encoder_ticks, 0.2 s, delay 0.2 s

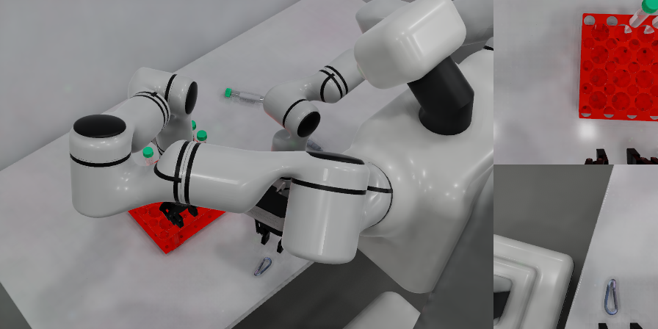R joints 73 127 -141 -65 59 72 -20, 195 93 48, -4 14 -99, 97 24 0, 28. L joints -65 -67 -25 -94 92 -64 -63, 311 207 137, 0 -1 -100, 0 -100 1, 27. Camera -217 565 1118, 43 -42 -80, -70 -72 0
2879,3488,447,1311,2721,2870,1815,28,1306,1284,1767,983,3097,1317,1334,27

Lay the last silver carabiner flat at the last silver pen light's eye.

3024,3521,330,1453,2895,2722,1810,29,1306,1284,1767,983,3097,1317,1334,28
